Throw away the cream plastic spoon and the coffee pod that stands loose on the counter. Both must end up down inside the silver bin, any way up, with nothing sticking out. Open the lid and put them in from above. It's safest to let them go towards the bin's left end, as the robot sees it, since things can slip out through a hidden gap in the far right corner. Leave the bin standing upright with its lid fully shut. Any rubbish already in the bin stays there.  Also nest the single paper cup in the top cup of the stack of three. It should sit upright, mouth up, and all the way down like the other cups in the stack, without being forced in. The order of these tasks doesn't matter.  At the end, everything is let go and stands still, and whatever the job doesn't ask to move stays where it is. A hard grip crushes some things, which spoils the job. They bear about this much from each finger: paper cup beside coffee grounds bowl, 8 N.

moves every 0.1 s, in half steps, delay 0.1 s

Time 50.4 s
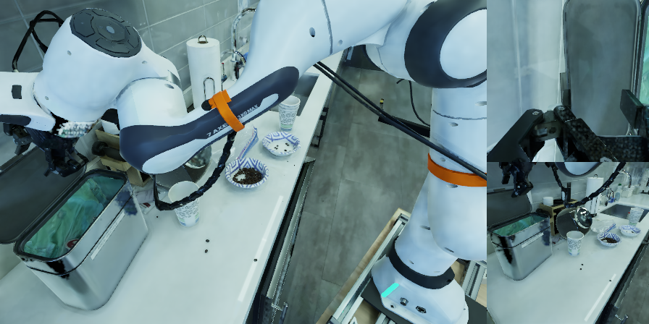C540 R399579347430569519567572482054e559524347

R466496496503492505500
R468498495501494506500
R468496495501494506500
R472498496499496504500
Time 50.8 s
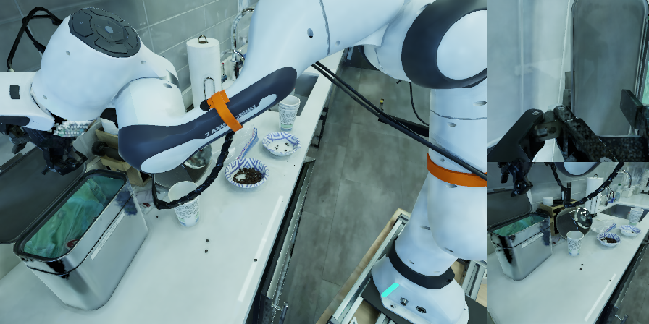C540 R397578346430568519567573484054e558525348

R479498499
R488498501
R496498499
R502498500
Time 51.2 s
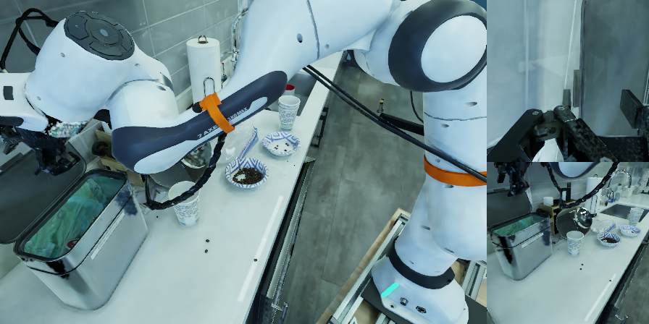C540 R394578346428567517565574484054e556527349

R506498499
R506498499
R506500501
R506500501
R506500501
R506500501
R506500501
R506500501
R483518506500496500500
R461536509500494500500
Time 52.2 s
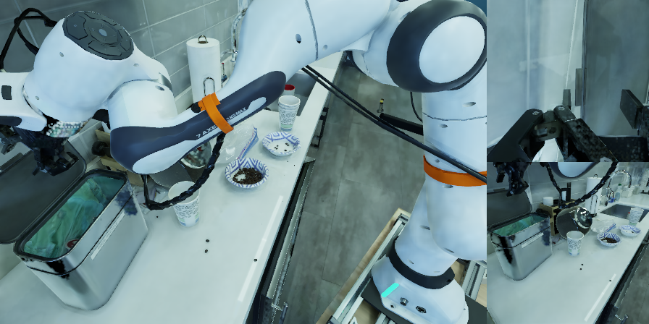C540 R394578346428567517565574485054e555528349

R453544511
R447548508
R454540505
R461530499
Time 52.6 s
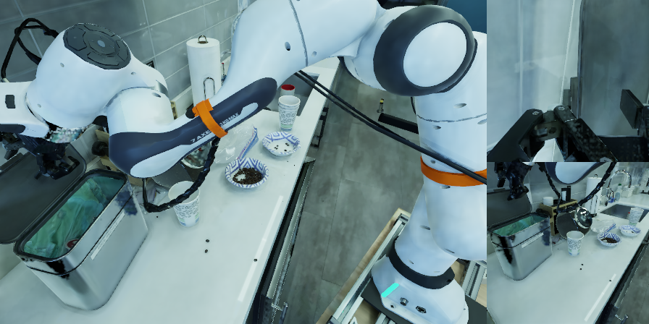C540 R390584348428568516566573486054e552530351

R472522496
R482518494
R494512491
R506510490
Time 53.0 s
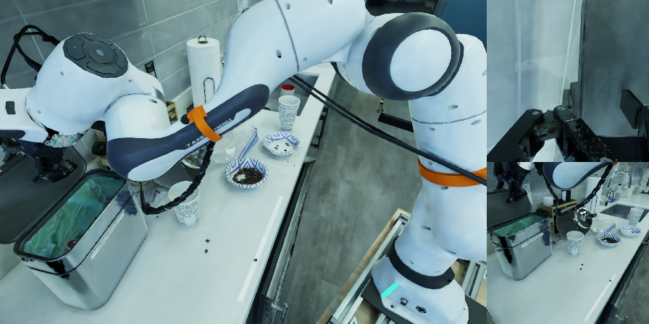C540 R389585348428567515566574487055e550532351

R522506487
R538502485
R556502485
R569502486
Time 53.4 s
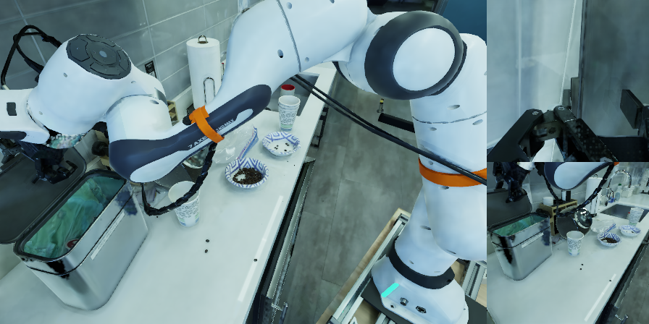C540 R391584346427567514565575488055e552530351

R577506488
R579510488
R575514489
R570518492
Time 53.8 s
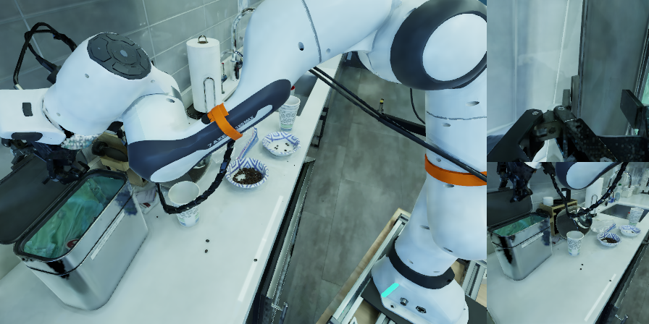C540 R398584344427566515565575489055e558525349

R576526490
R582532489
R584544489
R580550491
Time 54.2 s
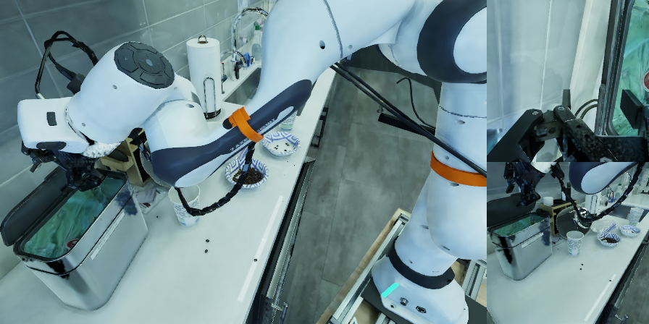C540 R407588342427567514566574488055e564521346

R563538496
R549536497
R538532497
R530530495
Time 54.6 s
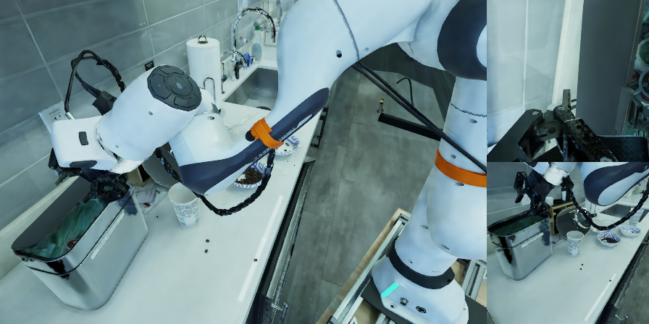C540 R414595342428568515567574488055e568519345

R529524493
R529516493
R527508492
R527504492
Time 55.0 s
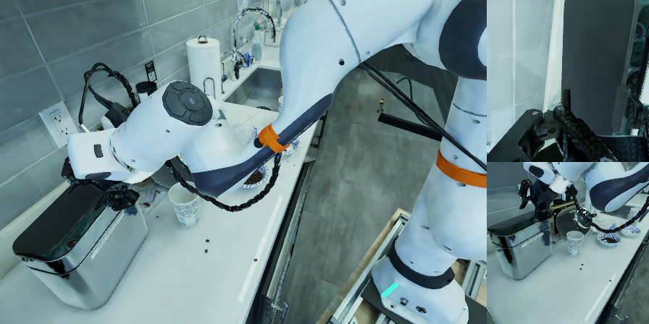C540 R418600341428568515567573488055e568519344

R525502492
R525502492
R525502492
R519500493
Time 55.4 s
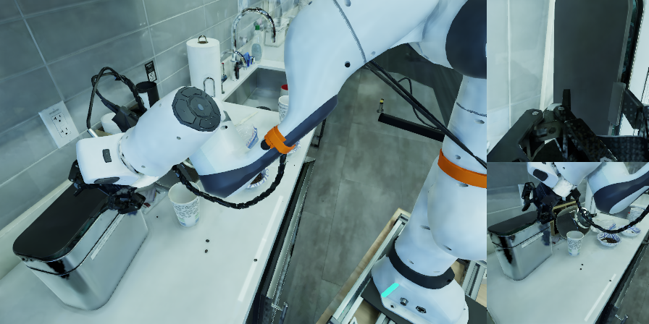C540 R420601341428568515567574488055e570518344

R515496494
R509494496
R507494496
R507494496
